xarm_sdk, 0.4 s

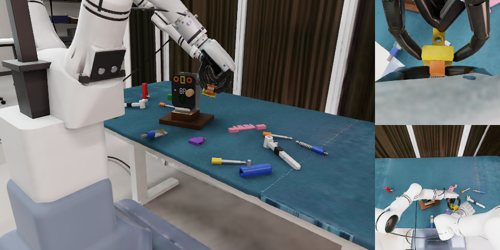R 334 -153 184, 19 43 -88, 55 -79 -27, 17, tips -9 100 116, -25 114 147, -24 69 86, -40 74 73, -55 78 62. L 349 -139 180, -75 -30 -59, 52 -82 -24, 39, tips -12 93 124, 3 128 151, 10 72 83, 28 75 80, 45 79 71. Camera -314 -648 377, 70 63 -35, 67 -74 0
right.set_servo_cartesian([333.7, -153.2, 183.7, -162.9, -23.0, 27.9])
right.set_gripper_position(139)
right.move_thumb(-8.9, 99.8, 116.2)
right.move_index(-25.5, 114.5, 146.6)
right.move_middle(-23.9, 68.8, 86.0)
right.move_ring(-39.5, 74.4, 73.4)
right.move_little(-55.3, 77.5, 62.0)
left.set_servo_cartesian([349.5, -139.4, 180.3, -158.3, 50.3, 49.2])
left.set_gripper_position(310)
left.move_thumb(-12.0, 92.5, 123.6)
left.move_index(2.8, 128.0, 151.4)
left.move_middle(10.2, 72.4, 83.2)
left.move_ring(28.4, 75.2, 79.9)
left.move_little(45.0, 79.5, 70.7)

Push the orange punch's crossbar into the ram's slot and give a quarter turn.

right.set_servo_cartesian([335.1, -153.4, 184.9, -163.2, -23.1, 28.2])
right.set_gripper_position(0)
right.move_thumb(-9.0, 99.6, 116.4)
right.move_index(-25.5, 114.2, 146.5)
left.set_servo_cartesian([350.9, -139.6, 181.3, -158.6, 50.4, 49.1])
left.set_gripper_position(0)
left.move_index(2.9, 127.4, 151.3)
